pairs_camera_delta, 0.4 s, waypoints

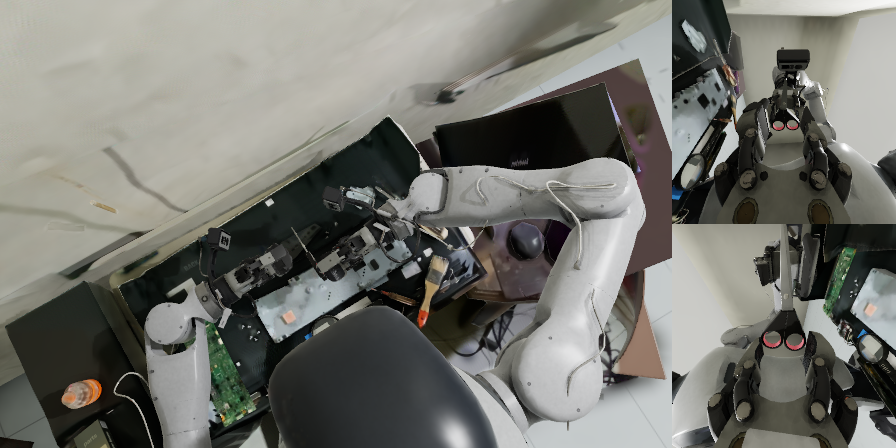R -25 87 1036, -83 55 -3, 8 18 98, 57. L -104 57 1048, 83 -55 4, -9 -20 -97, 41. Camera 1251, 0 -23 -97

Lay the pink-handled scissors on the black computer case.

R: position x=+0 y=+0 z=+0 grip=-16 | L: position x=+19 y=-12 z=+3 rotation rx=-1.1 ry=+1.0 rz=-0.3 grip=-5
